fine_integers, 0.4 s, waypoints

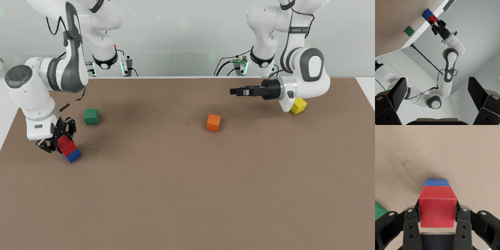R 564 -457 80, 1 -1 -100, 79 -61 1, 51. L 439 156 216, 8 -100 -1, 71 5 70, 88. Camera 1065 -45 893, -58 4 -81, 4 100 2
56412,-45704,8019,28114,13782,102,5052,43925,15551,21577,14608,6818,-5599,8760

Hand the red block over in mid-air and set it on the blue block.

56233,-45615,8041,28209,13779,28,8760,43896,15566,21570,14593,6812,-5593,8738
